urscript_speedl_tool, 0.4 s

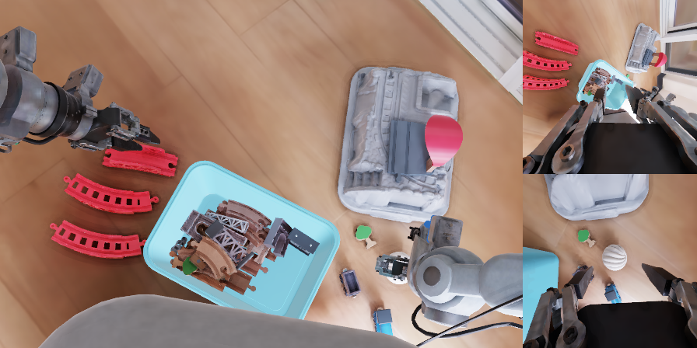R 269 1118 106, 3 99 14, 98 0 -21, 88. L -173 853 269, 52 85 3, 84 -52 13, 34. Camera 1203, 0 97 25, 100 0 0

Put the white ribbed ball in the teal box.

speedl(in_tool([0.000, -0.003, 0.007, 0.00, 0.00, 0.00]), a=5) # right
rq_move(33) # right
speedl(in_tool([0.000, 0.000, 0.000, 0.00, 0.00, 0.00]), a=5) # left
rq_move(168) # left
